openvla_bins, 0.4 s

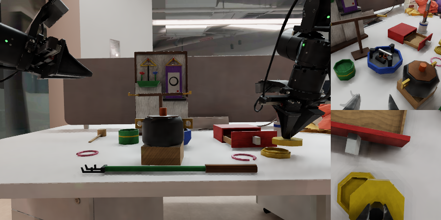R 266 48 448, -5 90 43, 99 -2 17, 12. L -163 -72 402, 69 23 68, 70 2 -71, 28. Camera 118, -2 -100 -3

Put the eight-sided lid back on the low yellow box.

125 132 133 128 128 128 0 128 128 128 128 128 128 83
